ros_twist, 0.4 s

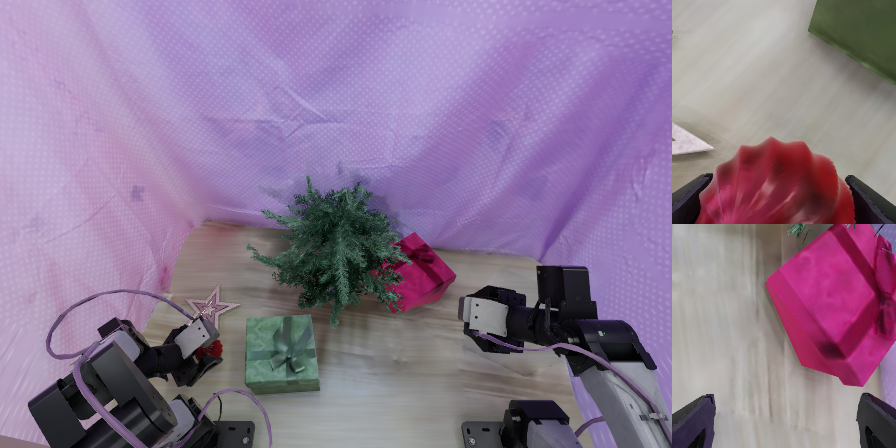R 192 -227 189, 48 49 -72, 87 -16 47, 63. L 175 333 45, 43 -48 -76, -77 -63 -3, 59. Camera -101 19 828, 64 3 -77, 1 -100 -3

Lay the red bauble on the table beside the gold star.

right_twist: {linear: {x: 0.000, y: 0.000, z: 0.000}, angular: {x: 0.00, y: 0.00, z: 0.00}}
right_gripper: {position: 0.063}
left_twist: {linear: {x: 0.000, y: 0.000, z: -0.015}, angular: {x: 0.01, y: -0.01, z: 0.00}}
left_gripper: {position: 0.057}
